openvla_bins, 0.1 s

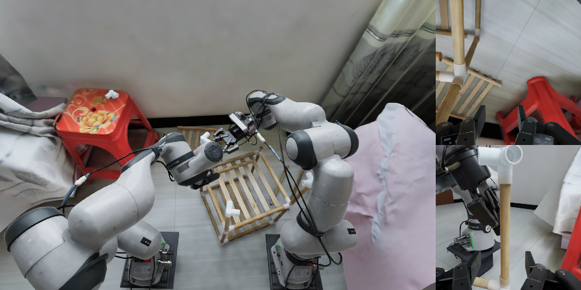R -16 17 1092, -81 55 -22, -58 -68 45, 61. L -136 110 1043, -35 26 90, -83 35 -43, 46. Camera 1345, 2 -54 -84

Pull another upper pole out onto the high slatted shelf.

128 128 128 128 128 128 171 137 135 130 125 128 131 130
